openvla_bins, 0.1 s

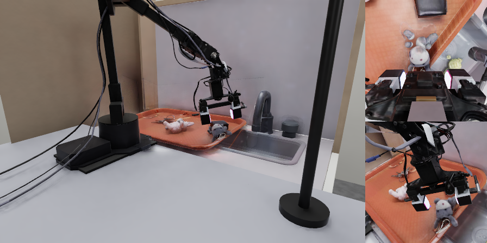R 108 -11 665, 19 95 25, 98 -19 -1, 56. Camera 257, -1 -96 -29

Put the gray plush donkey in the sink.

126 128 130 128 128 128 255
